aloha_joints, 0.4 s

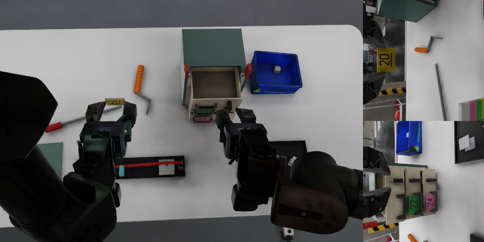R joints -62 -56 87 -127 81 -5 71, 490 -140 155, 76 1 -65, -1 100 0, 22. L joints -121 1 -169 -137 -25 76 -33, 504 132 168, 83 0 -55, -1 100 -1, 43. Camera 174 11 858, 38 -4 -92, -2 -100 4
[-2.121, 0.016, -2.952, -2.398, -0.431, 1.324, -0.580, 0.45, -1.083, -0.971, 1.520, -2.214, 1.422, -0.084, 1.235, 0.23]

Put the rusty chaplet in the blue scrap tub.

[-2.121, 0.016, -2.952, -2.398, -0.431, 1.324, -0.580, 0.33, -1.121, -1.006, 1.409, -2.294, 1.318, -0.164, 1.295, 0.24]
